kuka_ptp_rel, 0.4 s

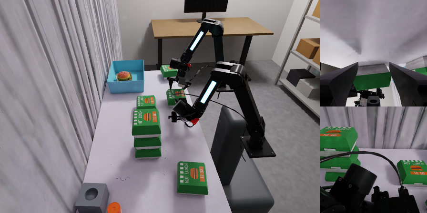R joints -22 105 40 -16 -25 -110, 293 -289 41, 30 34 -89, -95 3 -30, 72. L joints -31 123 48 17 33 49, 297 -38 25, 12 -72 -69, 99 5 11, 59. Camera 473 818 794, -5 -78 -62, -100 7 0

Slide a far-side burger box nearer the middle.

R: PTP_REL {A1 10.18, A2 -1.14, A3 -4.54, A4 7.36, A5 -1.49, A6 10.92}
R: GRIP(17.5)
L: PTP_REL {A1 -0.04, A2 0.13, A3 0.24, A4 -0.01, A5 0.50, A6 0.18}
L: GRIP(60.2)
